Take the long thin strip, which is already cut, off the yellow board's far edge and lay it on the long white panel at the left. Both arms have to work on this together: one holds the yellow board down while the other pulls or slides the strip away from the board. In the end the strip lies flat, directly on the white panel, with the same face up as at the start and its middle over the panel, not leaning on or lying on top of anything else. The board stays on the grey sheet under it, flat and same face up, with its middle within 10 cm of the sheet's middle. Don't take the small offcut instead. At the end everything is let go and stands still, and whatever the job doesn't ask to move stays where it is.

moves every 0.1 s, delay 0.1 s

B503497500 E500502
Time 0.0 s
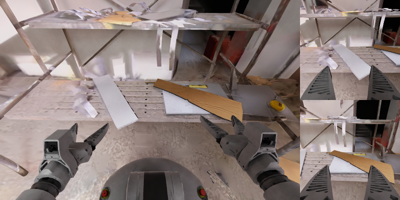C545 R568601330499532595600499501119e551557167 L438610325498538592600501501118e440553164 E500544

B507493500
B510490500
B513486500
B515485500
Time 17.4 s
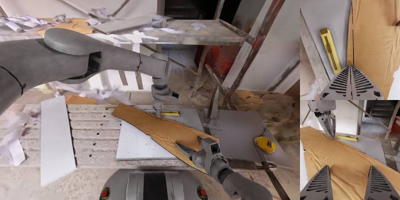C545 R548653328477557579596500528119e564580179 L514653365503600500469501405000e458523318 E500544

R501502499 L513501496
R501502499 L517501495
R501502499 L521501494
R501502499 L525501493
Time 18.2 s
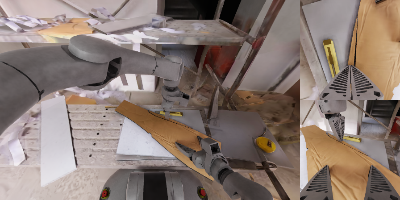C545 R548653328477557579596500528119e564580179 L528653363503600500470501405000e471526315 E500544

R501502499 L524502494
R501502499 L519502494
R501502499 L516501494
R501502499 L515500494
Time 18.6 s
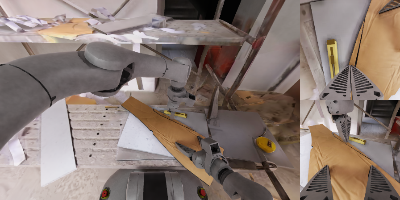C545 R548653328477557579596500528119e564580179 L534654363503600500470501405000e478528312 E500544

R501502499 L514501494
R501502499 L512501494
R501502499 L510501495
R501502499 L509501496
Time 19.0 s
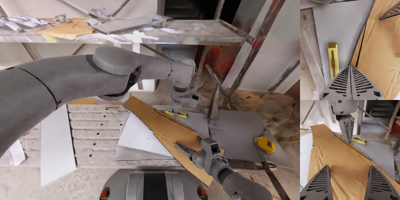C545 R548653328477557579596500528119e564580179 L538654362503600500470501405000e482529309 E500544

R501502499 L509501497
R501502499 L507502497
R501502499 L505502497
R501502499 L504502498
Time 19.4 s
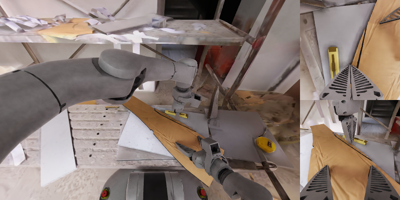C545 R548653328477557579596500528119e564580179 L540654362503600500470501405000e485530308 E500544

R501502499 L503502498
R501502499 L502502497
R501502499 L501502497
R501502499 L501502497
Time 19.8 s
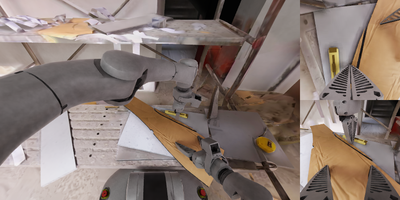C545 R548653328477557579596500528119e564580179 L540654362503600500469501405000e486530307 E500544

R501502499 L500500500500500500500
R501502499
R501502499 L500499500
R501502499 L500498500
R501502499 L500498500
R501502499
R501502499
R501502499
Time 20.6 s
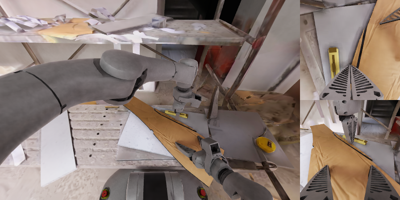C545 R548653328477557579596500528119e564580179 L540653362503600500469501405000e484529309 E500544

R501502499
R501502499
R501502499
R501502499
R501502499
R501502499
R501502499 L488488501500501500500
R501502499 L475476502500502500500
R501502499 L464481509501503500500
R501502499 L461491511501503500500
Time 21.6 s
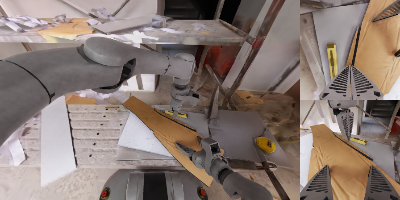C545 R548653328477557579596500528119e564580179 L535648361503600499467500406000e476524313 E500544

R501502499 L463498508500503500500
R501502499 L464500507500504500500
R501502499 L463500507500504500500
R501502499 L465499507500503500500
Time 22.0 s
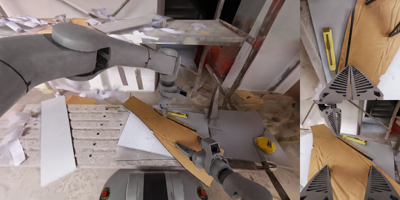C545 R548653328477557579596500528119e564580179 L518647363503600498462499408000e461520317 E500544

R501502499 L479500507
R501502499 L483502506501502500500
R501502499 L482504505501503500500
R501502499 L481504505
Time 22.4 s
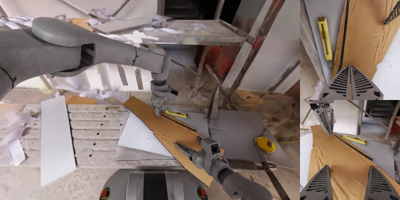C545 R548653328477557579596500528119e564580179 L510647364503600498460499409000e453518318 E500544

R501502499 L484503505501502501500
R501502499 L487503504
R501502499 L491502503
R501502499 L495505503
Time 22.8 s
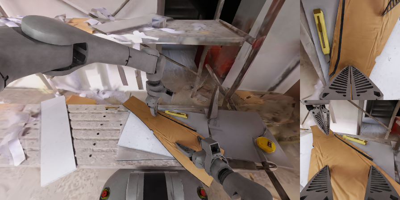C545 R548653328477557579596500528119e564580179 L505648364503600498459499409000e450518318 E500544

R501502499 L498507503
R501502499 L498508502e504500500
R501502499 L499509502e505500500
R501502499 L501506503
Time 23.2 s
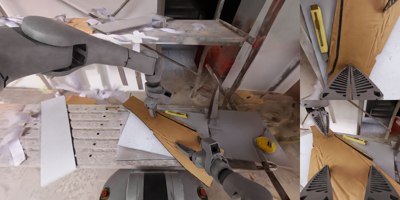C545 R548653328477557579596500528119e564580179 L504650365502600498458499409000e450518318 E500544

R501502499 L500506502
R501502499 L500505500
R501502499 L500504499
R501502499 L500503500
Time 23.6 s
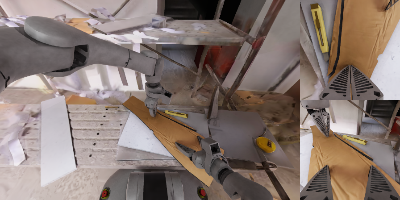C545 R548653328477557579596500528119e564580179 L505651365502600499458500409000e451518318 E500544

R501502499 L500503500
R501502499 L500503499
R501502499 L499503499
R501502499 L499502500
R501502499
R501502499
R501502499
R501502499
R501502499 L500502500
R501502499
R501502499
R501502499
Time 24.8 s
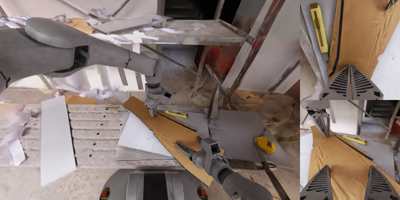C545 R548653328477557579596500528119e564580179 L505652365503600499458500409000e451519318 E500544

R501502499 L500504500
R501502499 L500505500
L499503499
L497502498500499500500
L494501495500497500500
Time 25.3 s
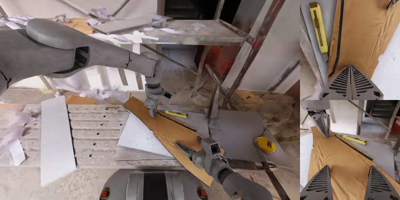C545 R548653328477557579596500528119e564580179 L505652365503600499458500409000e450519318 E500544

L490500493500494500500
R501502499 L487499490499492500500
R501502499 L486498489499492500500
L487498489499492501500
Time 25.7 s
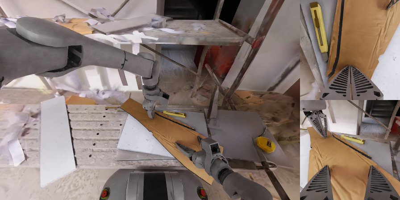C545 R548653328477557579596500528119e564580179 L501652362504600499466501406000e446518318 E500544

L489498491499493501500
L491499493500494500500
L494499496500496500500
L495499496499497500500
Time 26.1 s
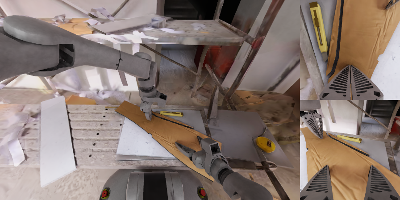C545 R549653328477557579596500528119e564580179 L498652360503600499474500404000e442518318 E500544

L495500496499497500500
L494500495500496501500
L495501495500496501500
L495501496500497500500
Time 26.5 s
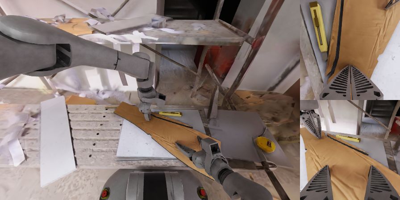C545 R549653328477557579596500528119e564580179 L496652358503600499477500403000e440518318 E500544

L496502496500497500500
L496501496
L497501497
L498501498
